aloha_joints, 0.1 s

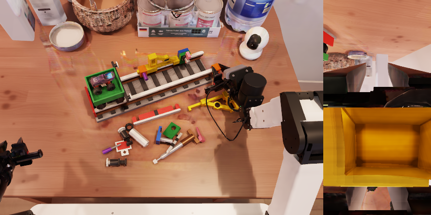R joints 3 125 54 55 -18 -8, 522 -201 52, 88 39 -26, -41 91 -2, 24. L joints 13 23 26 -39 1 -1, 205 350 151, 79 20 -58, -25 97 0, 35. Camera 3 -4 784, 45 -2 -90, 2 -100 3
[0.233, 0.401, 0.460, -0.677, 0.023, -0.009, 0.40, 0.046, 2.187, 0.943, 0.963, -0.320, -0.140, 0.27]

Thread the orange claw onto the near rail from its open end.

[0.233, 0.401, 0.460, -0.677, 0.023, -0.009, 0.39, 0.061, 2.181, 0.937, 0.971, -0.306, -0.131, 0.13]
